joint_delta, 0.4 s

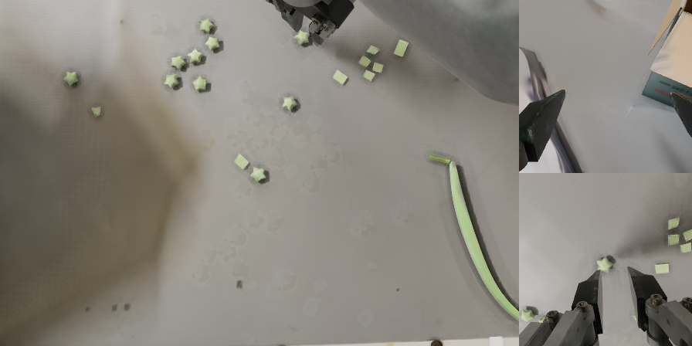R joints -7 54 -48 78 149 -10 73, 476 -174 33, 0 0 -100, -58 -81 0, 25. L joints 103 -46 -87 -86 -25 11 74, 289 580 254, 71 -39 -59, -47 -88 1, 88. Camera 146 -197 857, 21 8 -97, 3 -100 -8

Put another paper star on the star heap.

R501511500488498500499499
